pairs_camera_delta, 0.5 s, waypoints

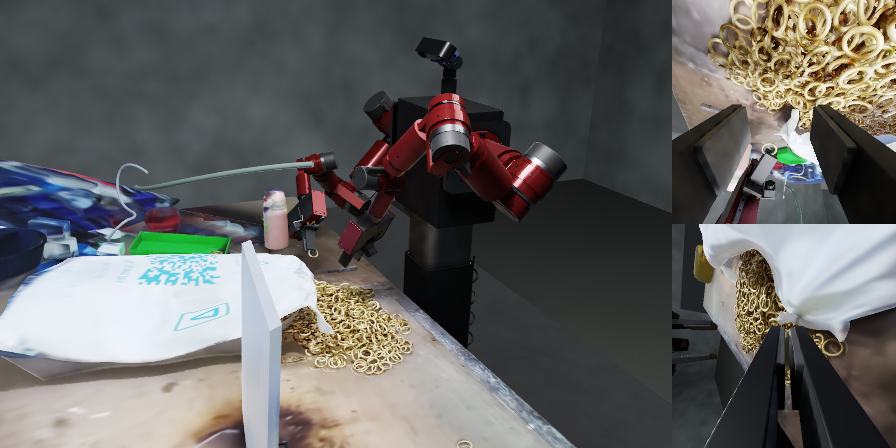R -76 65 1916, 10 86 -49, -52 47 72, 3. L 39 90 1791, -38 72 58, -61 27 -74, 44. Camera 847, 0 -94 -34

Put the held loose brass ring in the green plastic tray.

R: position x=-108 y=-20 z=+73 rotation rx=+12.0 ry=+2.2 rz=+11.7 grip=-3 | L: position x=+41 y=+38 z=-80 rotation rx=-6.8 ry=-1.6 rz=-13.3 grip=-1
